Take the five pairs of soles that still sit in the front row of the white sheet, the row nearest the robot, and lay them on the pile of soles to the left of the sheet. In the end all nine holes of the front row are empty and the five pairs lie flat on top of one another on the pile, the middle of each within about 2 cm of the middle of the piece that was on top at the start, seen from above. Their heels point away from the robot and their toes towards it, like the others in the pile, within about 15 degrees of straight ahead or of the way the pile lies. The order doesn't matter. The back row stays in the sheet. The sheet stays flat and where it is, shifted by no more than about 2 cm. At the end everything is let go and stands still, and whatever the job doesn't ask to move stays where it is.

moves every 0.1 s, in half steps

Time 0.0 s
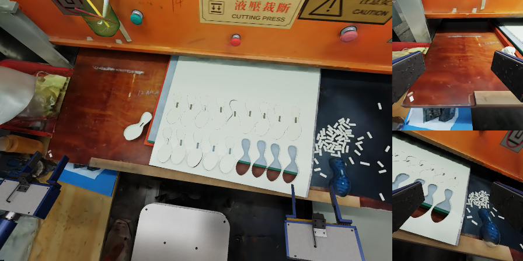C575 R572653248514534593594467497086e567638105 L374657274514538591599501485086e351640134

L515502504500502498500e495504509
R500496502 L557500516497510494500e483518535
R500496502 L600506520493518491500e465528566
L628508520493522491500e452532592
L637510511492524497500e449528608
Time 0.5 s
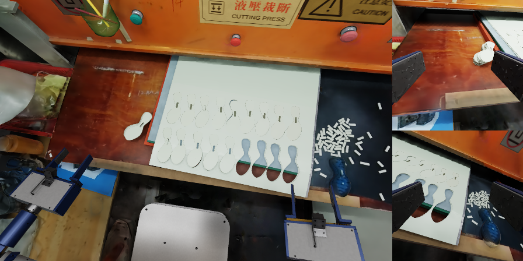C575 R572653248514534593595467497086e567638105 L396662276528545585596493472086e344645147

L627510500493524505500e446522619
L602508492495520509500e448510617
L569508488500516512500e454498604
L543504490502510512500e465494580
L522498497503506508500e481494551
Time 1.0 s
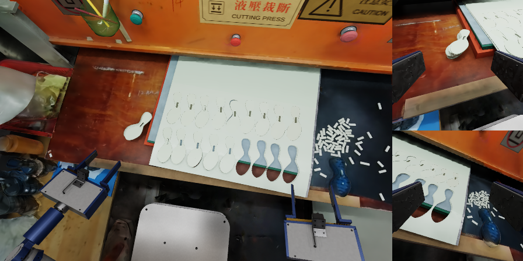C575 R572653248514534593595467497086e567638105 L416667272535552578591500459086e333647172

L512492502e493498519
L507490503
L505490503
L505490503
L505488503
L505488503
L502494502
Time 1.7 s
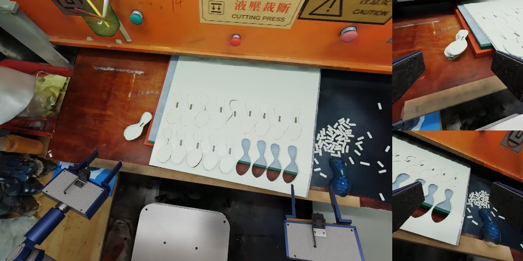C575 R572653248514534593595467497086e567638105 L416667273535552578591502459086e332646174

L502496502
hold
hold
hold
L524502501500502500465
L549504501498504500465
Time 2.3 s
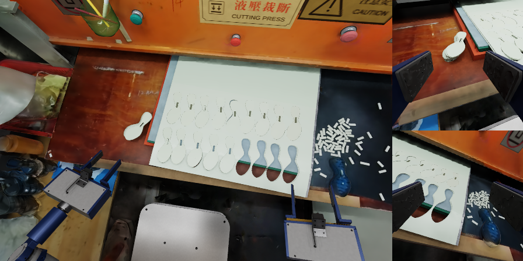C575 R572653248514534593595467497086e567638105 L420667273536551578591501458060e336648175

L579504503496506501487
L604504503496510501500e606534519
L614502504496510501500e617530512
L611504502494508501500
L594508505496508501500
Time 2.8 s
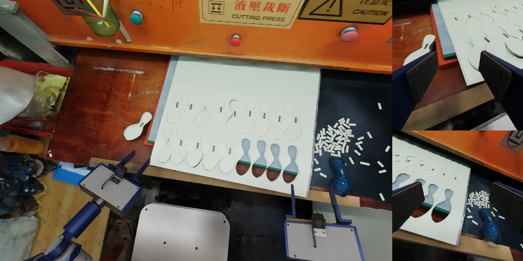C575 R572653248514534593595467497086e567638105 L447669273541555572587500450053e358654181

L579510505498508500500e579504501
L549516505e562504479
L527520506
L510512503
L502504500
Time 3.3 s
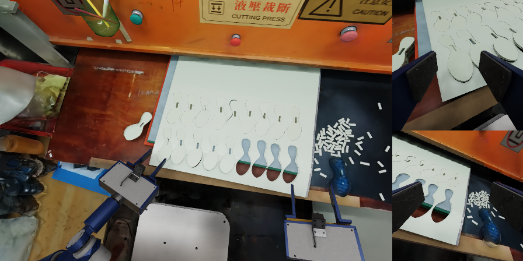C575 R572653248514534593595467497086e567638105 L457673274543556571585501447053e369654180

hold
hold
hold
L511522507498502500500
L520544513
L514544510e518500485
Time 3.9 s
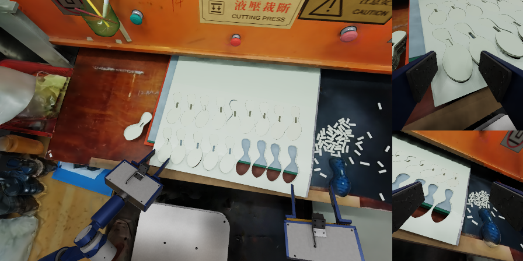C575 R572653248514534593595467497086e567638105 L459678276544557570585500447053e369654181

L507536503e517500477
L502518500
L502504500
hold
hold
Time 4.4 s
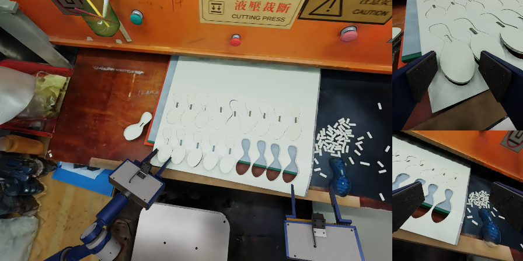C575 R572653248514534593595467497086e567638105 L460682276544556570585500447053e371654178

L500500500498500500484
L500500500498500500484
L500500498500500500493
L500500500500500500495
L500500500498500500495
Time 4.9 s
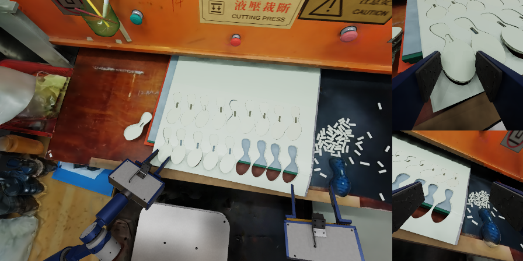C575 R572653248514534593595467497086e567638105 L460682276544557570585500447042e371654179

L500500500500500500495
L496478503500500500505
L493452507
L488464516
L482480527e504498512
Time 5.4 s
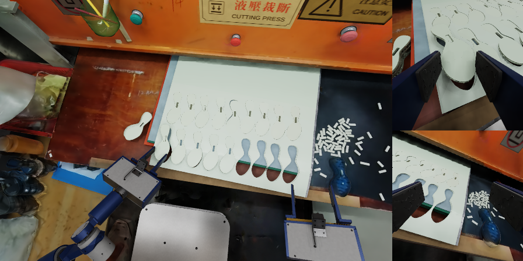C575 R572653248514534593595467497086e567638105 L458676278544557569585500447042e371654181

L488492518e506500501
L497498505
L500498500
L500500500
hold
L481500511500512500500
L461502524500526500500
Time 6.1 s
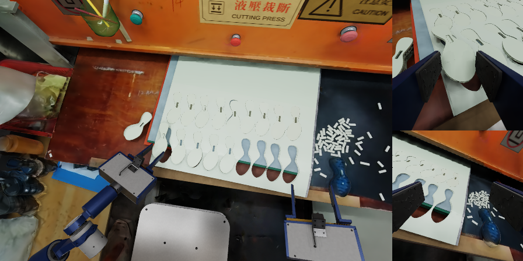C575 R572653248514534593595467497086e567638105 L454675281549558566581499441042e364652186

L435504542500540502500
L419500552500550502500
L407498558500552500500
L405500558500550500500
L416512550500536500500
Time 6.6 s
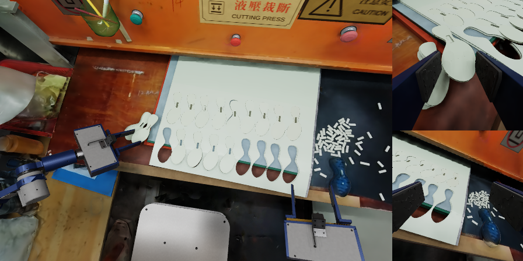C575 R572653248514534593595467497086e567638105 L434677293573557538547499412042e323627217

L428518549498524498500e451370584
L452520535500510500500
L479518521e506508501
L495514507e507520491
L502508498
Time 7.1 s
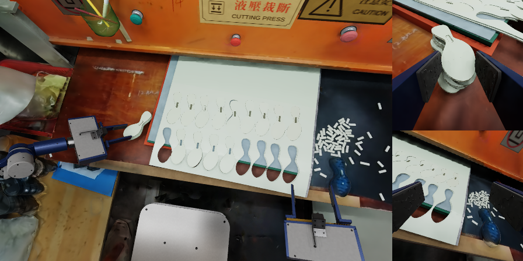C575 R572653248514534593595467497086e567638105 L426681299575557533540500408041e318615226

hold
hold
hold
L500498500500500500514
L500500500500500500510
hold
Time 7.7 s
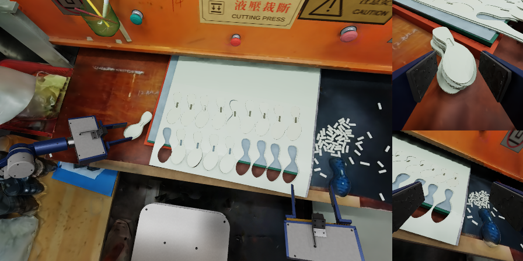C575 R572653248514534593595467497086e567638105 L426681299575557533540499408052e318615225

hold
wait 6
L503474493
L506450487500498500500
L548462467500482500500e524586440
L586480449502468502500e582666395
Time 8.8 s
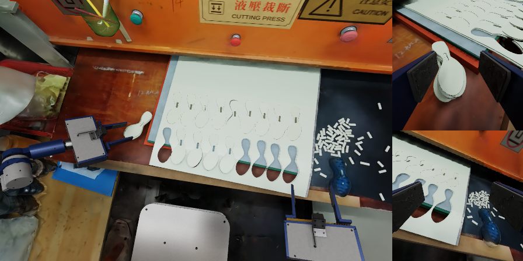C575 R572653248514534593595467497086e567638105 L432674295574557536545499411052e322620220

L607488440504454501500e648698364
L611488444504444499500e700684346
L618486437502440498500e733648333
L618488435500444498500e741594334
L599496441500456498500e700538360
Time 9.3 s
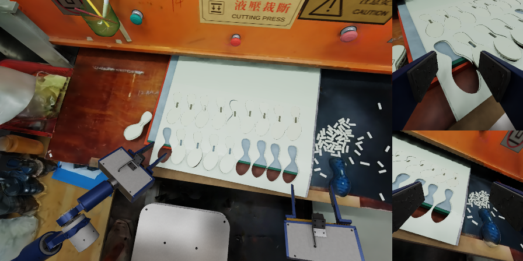C575 R572653248514534593595467497086e567638105 L461673278553557562576500435052e365653188

L582496454500468498500
L551514473500482500500
L531518492502490498500
L510514499e525494478
L504504499e512496488
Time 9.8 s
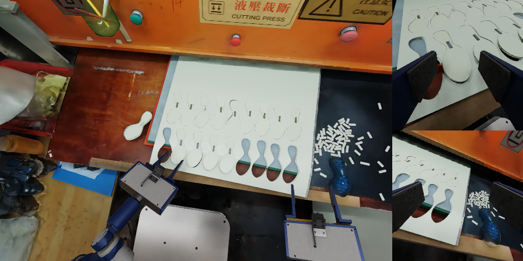C575 R572653248514534593595467497086e567638105 L471676273545557569584500445052e385653174

hold
hold
hold
L503514504500502500500
L503528510
L503526506
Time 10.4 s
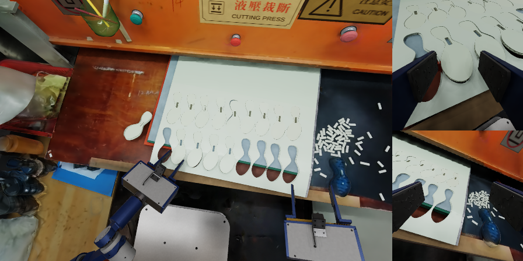C575 R572653248514534593595467497086e567638105 L472680274546557569583500445052e385653174

L500522502500502502500
L500514500
Le509498491
Le510498488
hold
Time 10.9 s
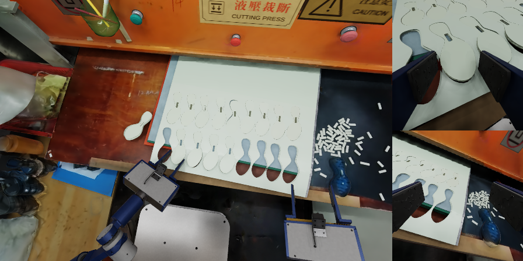C575 R572653248514534593595467497086e567638105 L472682275546557569583501444052e385653173

hold
hold
L500500500500500500485
L500500500500500500485
L500500500500500500494
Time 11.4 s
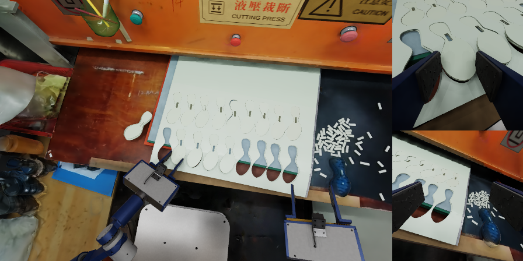C575 R572653248514534593595467497086e567638105 L472682275546557569583501444042e385653173

L500500500500500500495
L500500500500500500495
L500500500500500500495
L496476503500500500505
L493454507
L484466514
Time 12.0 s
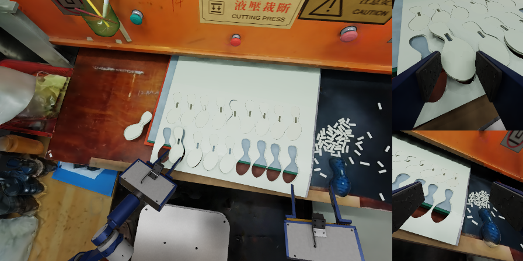C575 R572653248514534593595467497086e567638105 L470677275545557568583501445042e385653174

L477478521
L486490514
L497498505e507498495
Le507498493
hold
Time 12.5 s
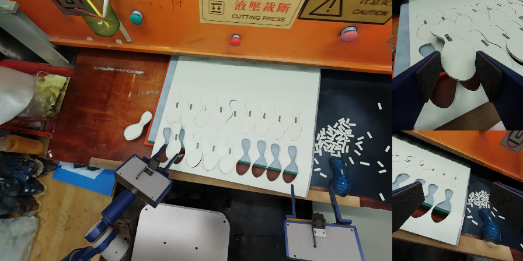C575 R572653248514534593595467497086e567638105 L468674278546557569583501444042e383653177

hold
hold
L479502511500508500500
L456502520500518500500
L426504537500530500500
L407504546498540498500
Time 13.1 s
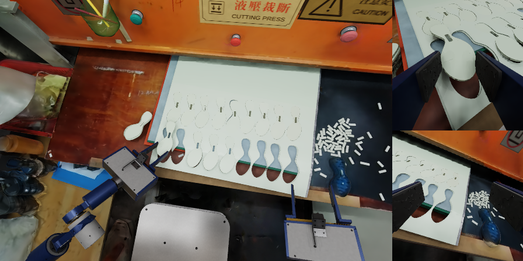C575 R572653248514534593595467497086e567638105 L457676282557557558572499430042e365651188

L393506554500542502500
L391502556502544500500
L393506554502540502500
L404504550498534500500
L423510543500522500500
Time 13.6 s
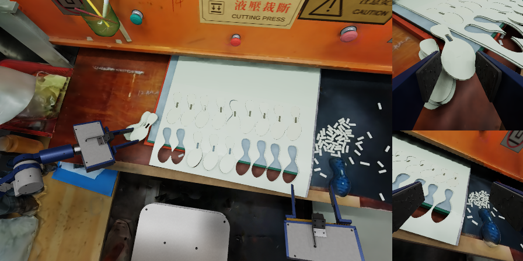C575 R572653248514534593595467497086e567638105 L432677296575556535542500409042e323626219

L442518534500510498500e471436540
L468522519
L491522505
L498512502
hold
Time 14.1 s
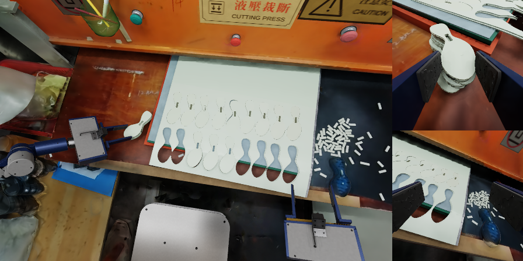C575 R572653248514534593595467497086e567638105 L426682299576556532539500408041e319619223

hold
hold
hold
L500500500500500500514
L500500500500500500510
hold
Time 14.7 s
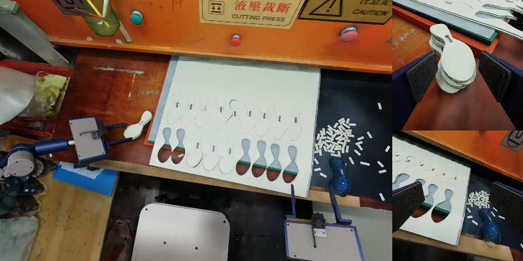C575 R572653248514534593595467497086e567638105 L426682299576556532539500408052e319619223

hold
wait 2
L505476493
L508450487
L548462471500488502500
L589480457500476502500
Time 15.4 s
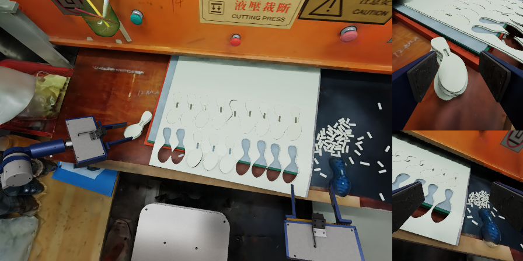C575 R572653248514534593595467497086e567638105 L431675296574557535543499410052e322621220

L619486443504470501500e629666399
L628486445504462499500e673666382
L627490441502460498500e693632380
L623490444502464498500e694586386
L619494443500470498500
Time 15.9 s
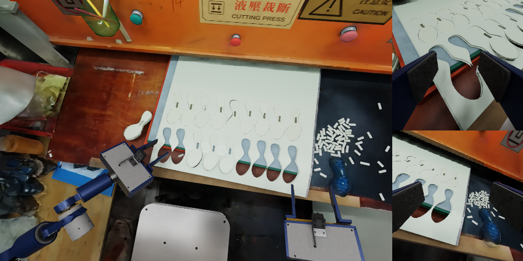C575 R572653248514534593595467497086e567638105 L463674280560557556568501427052e362651194

L615492445500472498500
L600496453500476498500
L580500464500478500500
L553510478500486500500e581480442
L531518492e547484461
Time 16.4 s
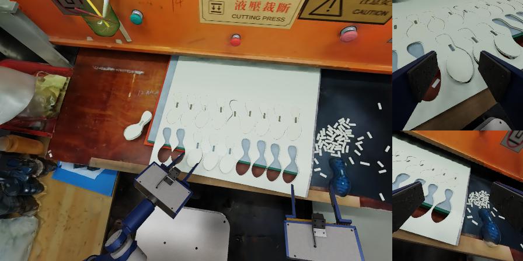C575 R572653248514534593595467497086e567638105 L485675270550556566580500440052e393651175

L516514496
L504504499
hold
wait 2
L503512506498498500500
L506526511
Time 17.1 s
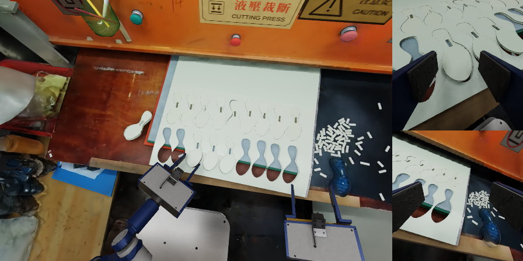C575 R572653248514534593595467497086e567638105 L486679271549557566580500440052e395650173

L503524508500498498500
L501522504e506496487
L500512500e508496489
hold
hold
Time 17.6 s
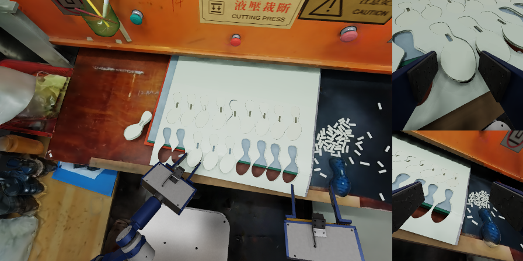C575 R572653248514534593595467497086e567638105 L487682272549557566581500441052e396649172

hold
hold
L500502500500500500485
L500500500500500500485
L500500500500500500493
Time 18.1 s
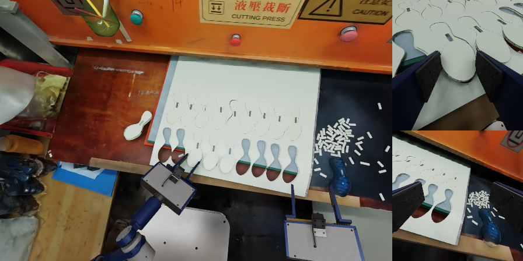C575 R572653248514534593595467497086e567638105 L487682272549557566581500441042e396649172

L500500500500500500494
L500500500500500500495
L500500500500500500495
L496476503500500500505
L493454505
L484464512
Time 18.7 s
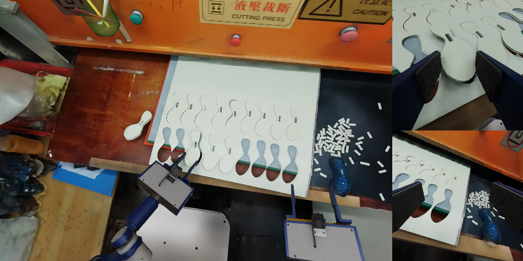C575 R572653248514534593595467497086e567638105 L485677272548557566581499441042e397649172

L475480520
L484492512e500500500
L496498503e507498493
hold
hold
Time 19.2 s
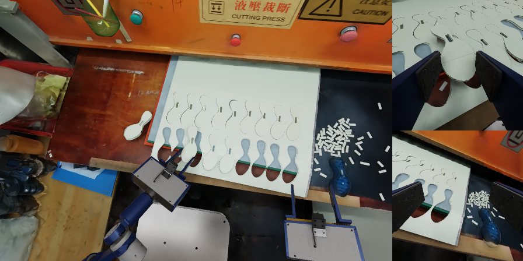C575 R572653248514534593595467497086e567638105 L482674275548557567581500441042e394650174

hold
L477500509500506500500
L454500519500512500500
L424504531500520502500
L403502542500528500500
L393504546500530500500
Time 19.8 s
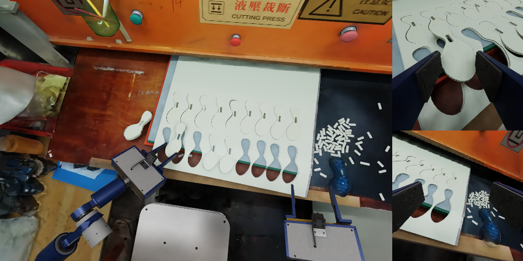C575 R572653248514534593595467497086e567638105 L465675281560557556569499428042e372652187

L389504546500530502500
L386504549500530502500
L384502551500530502500
L390502548500528502500
L398500547500526500500
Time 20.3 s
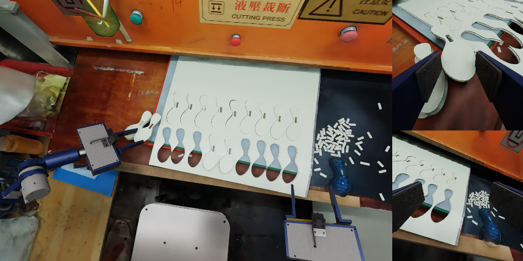C575 R572653248514534593595467497086e567638105 L436675294574557537545500411042e331636211

L421512538500516500500
L439526527498506502500
L471526512e486478512
L491522505e497494505
L498510502
